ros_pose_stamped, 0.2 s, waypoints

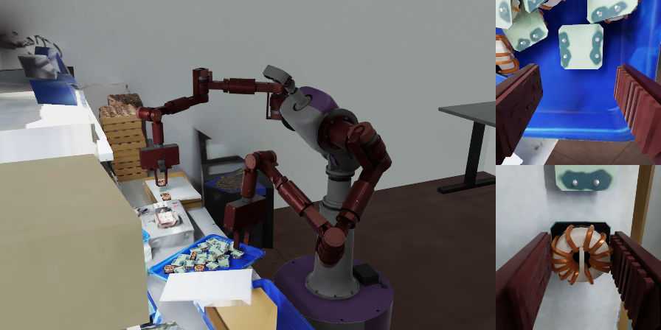R 727 -265 99, 0 0 -100, 100 6 0, 32. L 557 306 65, 13 0 -99, -87 -48 -11, 45. Base. Head 0 55. Camera 1024 1660 873, -32 -88 -34, -94 34 0
right_pose: {position: {x: 0.7270, y: -0.2649, z: 0.0985}, orientation: {x: -0.686, y: -0.727, z: 0.001, w: 0.002}}
right_gripper: {position: 0.0324}
left_pose: {position: {x: 0.5568, y: 0.3058, z: 0.0650}, orientation: {x: -0.859, y: 0.507, z: -0.056, w: 0.030}}
left_gripper: {position: 0.0451}
base: {forward: 0.0000, left: 0.0000, turn_left: 0.000}
head: {pan: -0.001, tilt: 0.959}

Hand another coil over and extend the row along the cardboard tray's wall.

right_pose: {position: {x: 0.7291, y: -0.2578, z: 0.0885}, orientation: {x: -0.685, y: -0.728, z: 0.000, w: 0.003}}
right_gripper: {position: 0.0214}
left_pose: {position: {x: 0.5634, y: 0.3024, z: 0.0590}, orientation: {x: -0.869, y: 0.495, z: -0.001, w: -0.004}}
left_gripper: {position: 0.0441}
head: {pan: 0.000, tilt: 0.956}
